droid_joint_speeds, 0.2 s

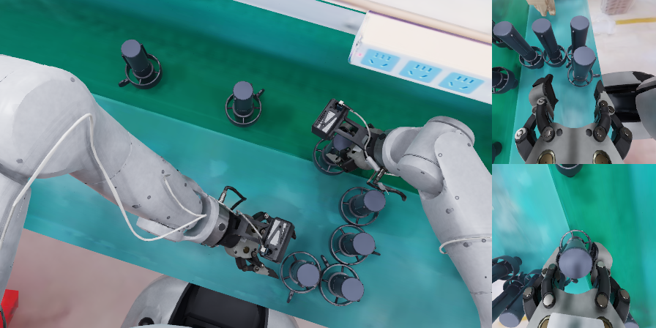R joints -27 -51 24 -81 -30 -34 57, 489 -120 148, 15 47 -87, 95 -31 0, 52. L joints 159 89 -111 -109 1 7 39, 245 -69 161, -6 -85 -53, -100 7 0, 72. Camera 231 -3 942, 20 6 -98, 30 -95 0

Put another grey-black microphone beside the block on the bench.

[-0.15, 0.26, 0.00, -0.62, 0.05, 0.26, 0.07, 0.79, -0.15, -0.33, 0.23, -0.22, 0.03, 0.07, 0.15, 0.33]
